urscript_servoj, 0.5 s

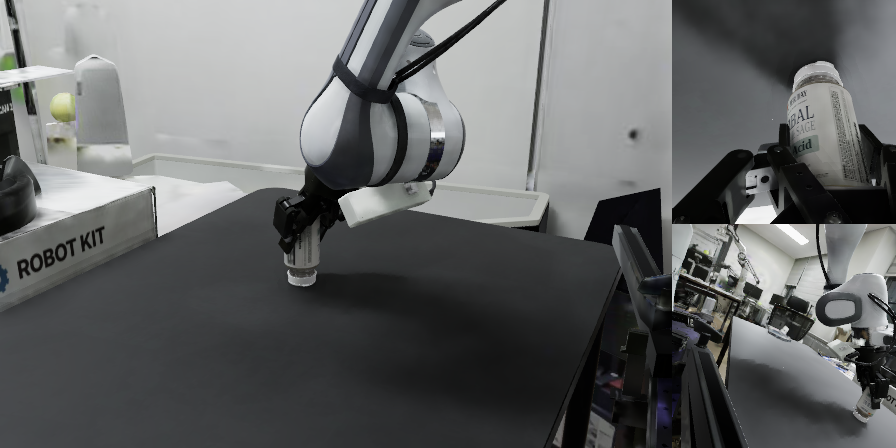R joints -26 39 5 -121 14 192 -13, 622 -278 63, 46 -20 -86, 41 91 1, 50. Camera 226 554 435, 36 -86 -35, -92 -38 0
servoj([-0.4615, 0.6786, 0.0846, -2.1185, 0.2426, 3.3509, -0.2244])
rq_move(111)

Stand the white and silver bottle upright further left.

servoj([-0.4351, 0.6773, 0.0581, -2.1166, 0.2386, 3.3391, -0.2119])
rq_move(229)
